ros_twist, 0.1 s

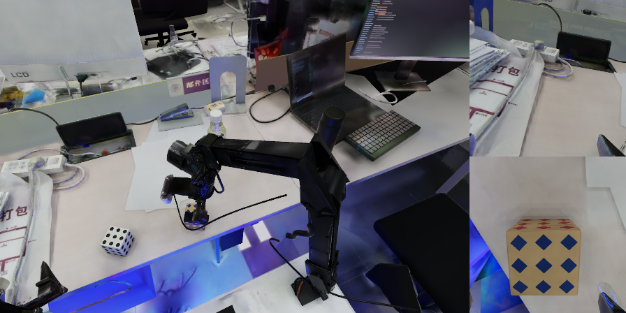R 290 -83 89, 7 16 -98, 89 -46 -2, 87. L 242 314 157, 99 3 -13, 5 -99 15, 88. Camera -109 -6 750, 60 -28 -75, -41 -91 1

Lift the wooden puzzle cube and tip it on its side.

right_twist: {linear: {x: 0.019, y: 0.021, z: -0.090}, angular: {x: 0.00, y: 0.00, z: 0.00}}
right_gripper: {position: 0.087}
left_twist: {linear: {x: 0.000, y: 0.000, z: 0.000}, angular: {x: 0.00, y: 0.00, z: 0.00}}
left_gripper: {position: 0.088}
